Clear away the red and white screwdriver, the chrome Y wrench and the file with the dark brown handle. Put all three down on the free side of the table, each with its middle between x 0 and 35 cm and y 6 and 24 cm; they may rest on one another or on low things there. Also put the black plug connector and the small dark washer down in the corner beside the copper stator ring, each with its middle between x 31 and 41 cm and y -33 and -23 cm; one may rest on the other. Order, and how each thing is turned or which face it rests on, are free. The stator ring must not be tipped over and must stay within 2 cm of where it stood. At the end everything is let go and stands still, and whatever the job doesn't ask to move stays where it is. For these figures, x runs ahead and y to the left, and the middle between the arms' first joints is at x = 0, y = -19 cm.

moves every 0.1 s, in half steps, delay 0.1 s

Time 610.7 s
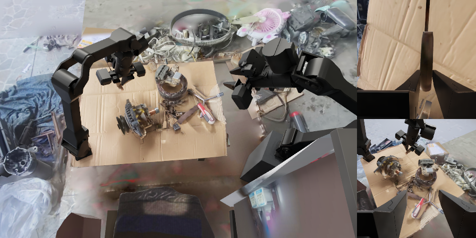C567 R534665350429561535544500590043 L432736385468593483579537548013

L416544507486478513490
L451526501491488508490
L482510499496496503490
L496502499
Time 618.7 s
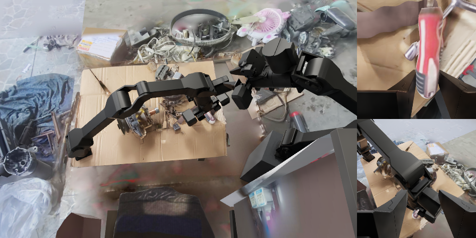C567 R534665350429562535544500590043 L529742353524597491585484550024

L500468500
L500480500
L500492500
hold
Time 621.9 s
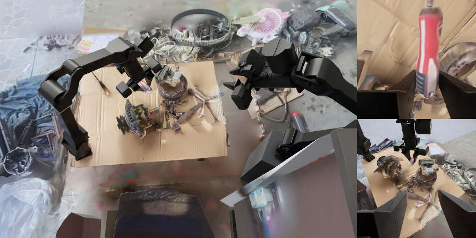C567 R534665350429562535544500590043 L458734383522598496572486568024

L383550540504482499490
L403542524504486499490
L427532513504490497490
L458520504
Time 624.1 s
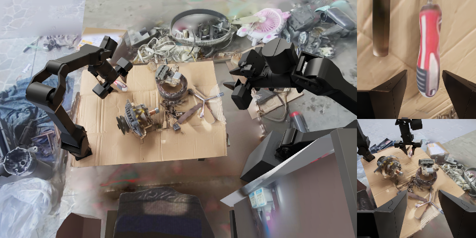C567 R534665350429562535544500590043 L436743388524597502563483575047

L496476501
L496470501
L498476498
L500488498
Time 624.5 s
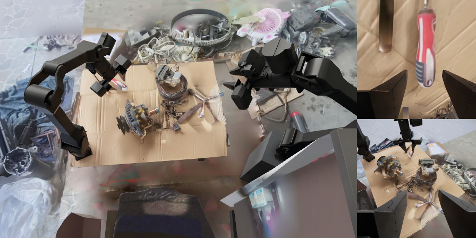C567 R534665350429562535544500590043 L435739388524597502563483575047

hold
hold
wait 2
L508496499498504502500
L530488497497514507500
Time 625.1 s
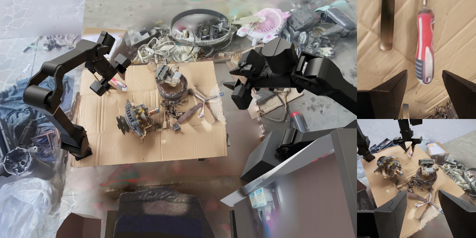C567 R534665350429561535544500590043 L435737388524597502564483575047

L559476491498526511500
L586466480496538513500
L605460464497548517500
L615454448498554521500
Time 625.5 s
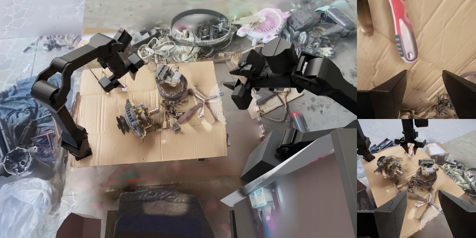C567 R534665350429561535544500590043 L449732385516599495579490561047

L616452432500556522500
L606452422502554522500
L594458416504552520500
L575462421503544516500
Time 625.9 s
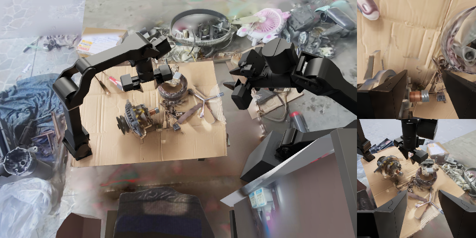C567 R534665350429562535544500590043 L473722369497600493597504522047

L553472435504534511500
L529484460503522508500
L511494484501508504500
hold
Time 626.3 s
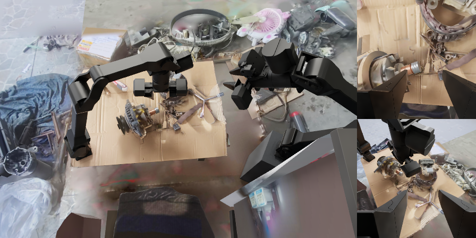C567 R534665350429562535544500590043 L481718360490599496599510505047

hold
hold
hold
L520510509506504499500
L570534526522514496500
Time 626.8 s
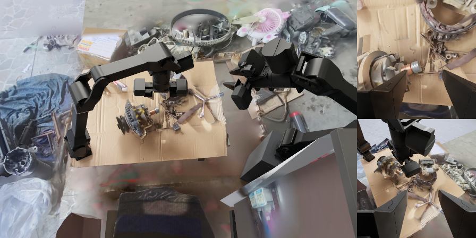C567 R534665350429562535544500590043 L482719361490599496599510505047

L632564541539524491500
L674584541550528487500
L681588524552526484500
L656576506544522486500
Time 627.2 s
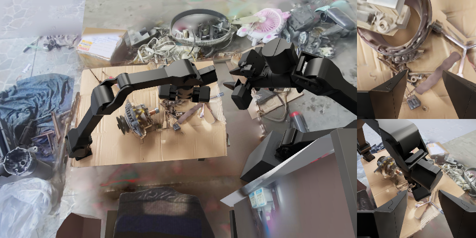C567 R534665350429562535544500590043 L512735368500596528599503489047

L599550498528514489500
L540520499511506494500
L507504503
hold
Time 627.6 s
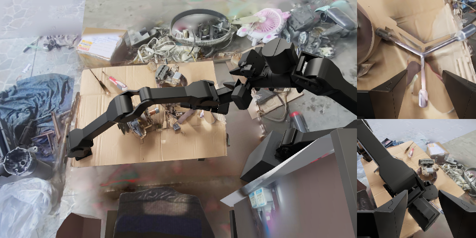C567 R534665350429562535544500590043 L525742368507592539598500482047

hold
hold
hold
L501508504500500500478
L503516508500502500478
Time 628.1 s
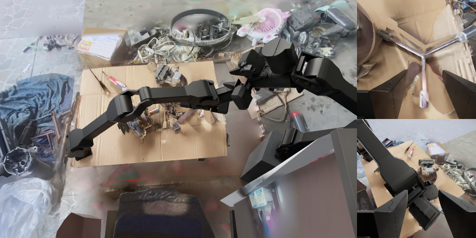C567 R534665350429562535544500590043 L525742368507592539598500482035

L503516508500502500491
L502516510502502502510
L501516508
L501516506
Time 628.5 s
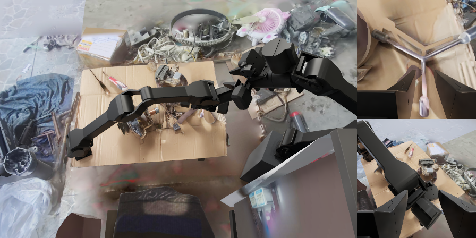C567 R534665350429562535544500590043 L525745369507592539598500481025

L501512504
L501508504
L501508504
L500506502500500500475
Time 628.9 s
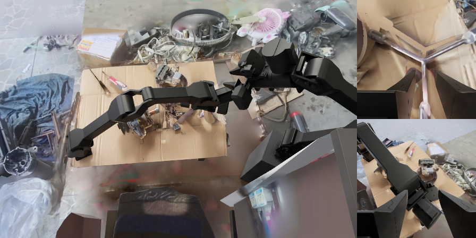C567 R534665350429562535544500590043 L525747370507592540598501481025

L500504500498500500475
L500502500498500500489
hold
L500490500
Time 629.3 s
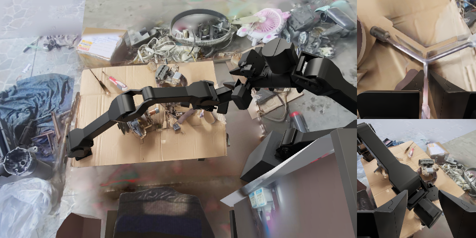C567 R534665350429562535544500590043 L525747370507592539598500481004

L498478500
L500468500
L502468500
L502480500
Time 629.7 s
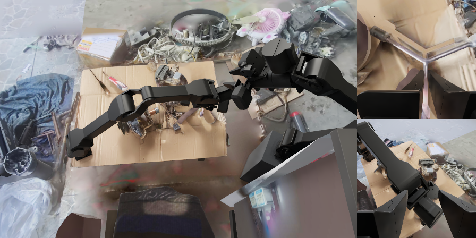C567 R534665350429562535544500590043 L525743370507592539598501481004

L500490500
hold
hold
hold
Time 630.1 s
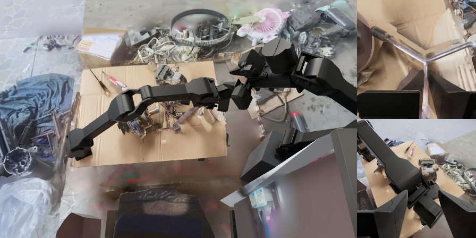C567 R534665350429562535544500590043 L525742370507592539598501481004

hold
L500484498504504497496
L491448496507512493496
L482406491512522488496
L472386489516526487496
L465398486516524489496
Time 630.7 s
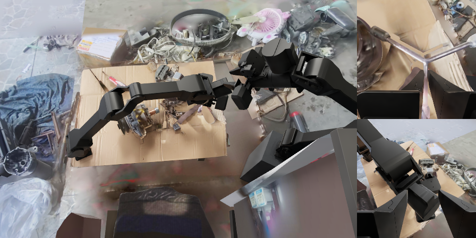C567 R534665350429562535544500590043 L523729369516589542596496471004

L472434491513516492496
R500496500 L487474496506508497496
R507494503 L500490498
R504496499 L502496500
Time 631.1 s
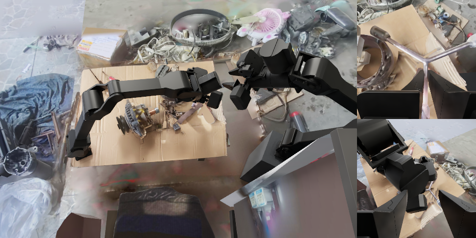C567 R534666350430562535545500589043 L519718368525585546592494461004

hold
hold
L482498511498492500496
L433494543494474499496
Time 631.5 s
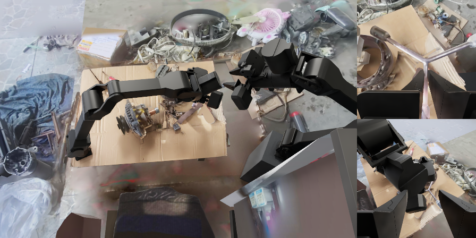C567 R534665350429562535544500590043 L518718368524585546592495461004

L367490575487450498496
L305490591484426499496
L266496576483412497496
L249500548483406497496
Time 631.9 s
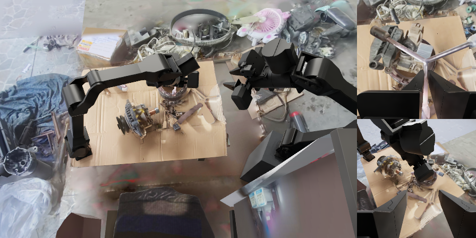C567 R534665349429562535544500590043 L483715384504589544599492508004

L257508514485410497496
L288512486489418498496
L338514471491434498496
L404510475496460499496
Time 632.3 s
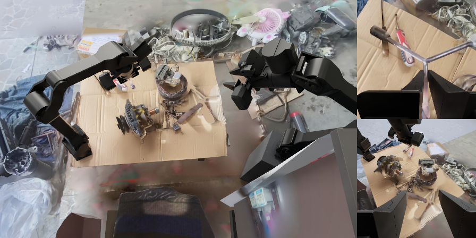C567 R534665349429562535544500590043 L439716383482593533578493562004

L461504489498484498496
L493502497
hold
hold
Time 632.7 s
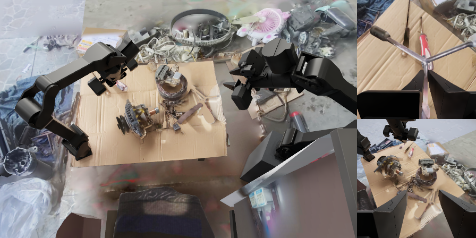C567 R534665349429562535544500590043 L435717382480593531574493567004

hold
L490512500500494500496
L461548499496478503496
L423590492489458506496
L396614476487444506496
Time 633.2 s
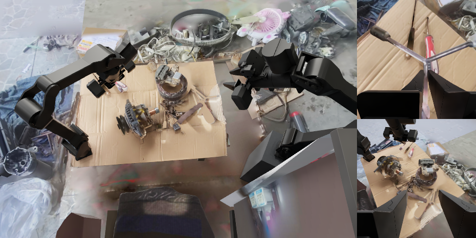C567 R534665349429562535544500590043 L427726381474593525564497577004

L391614459487442505496
L405598450489448504496
L440564462492466503496
L476526482496486503496
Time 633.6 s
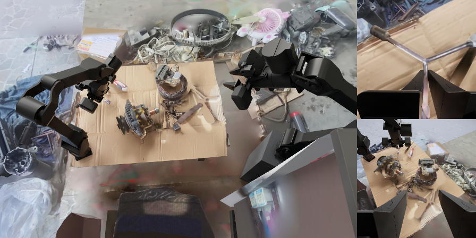C567 R534665349429562535544500590043 L410743374466594509536504593004

L495504497
hold
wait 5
L500510500
L500518500
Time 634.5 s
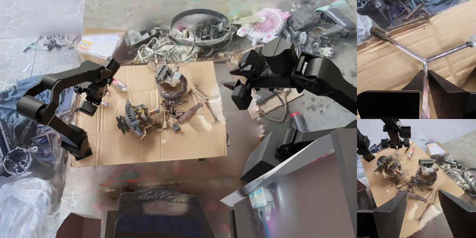C567 R534665349429562535544500590043 L408745372465593507533505594004

L500518498
L500514500
L500508500500500500522
L500504500500500500522
